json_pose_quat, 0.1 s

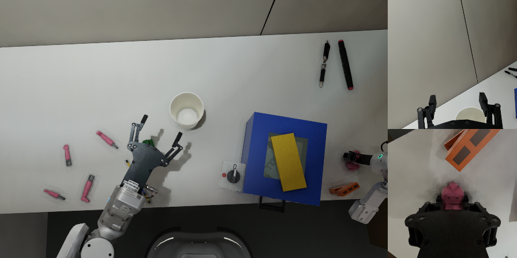R 530 -425 18, 16 -5 -99, 32 95 0, 32. L 562 86 253, 90 -43 5, -41 -89 -20, 70. Camera 444 10 866, 19 1 -98, 1 -100 -1
{"right": {"position": [0.530, -0.425, 0.018], "rotation": [0.083, 0.163, 0.983, -0.012], "gripper": 0.032}, "left": {"position": [0.562, 0.086, 0.253], "rotation": [0.087, 0.655, -0.218, 0.719], "gripper": 0.070}}

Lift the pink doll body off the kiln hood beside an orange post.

{"right": {"position": [0.531, -0.426, 0.016], "rotation": [0.083, 0.168, 0.982, -0.013], "gripper": 0.044}}
